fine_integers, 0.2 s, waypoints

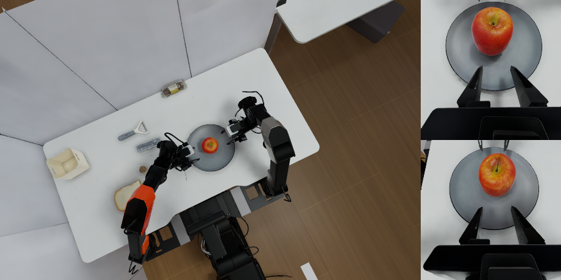R 293 -218 63, -1 77 -64, 100 2 2, 52. L 286 -62 56, -1 -76 -65, -100 0 1, 51. Camera 92 -62 1252, 18 -7 -98, -42 -91 -1
29315,-21848,6325,-16787,-17246,-8019,5245,28586,-6229,5575,17050,-17017,7750,5080

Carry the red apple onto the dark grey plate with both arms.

29238,-23776,9627,-16936,-17031,-7894,8099,28810,-4106,9330,17205,-16954,7967,8045
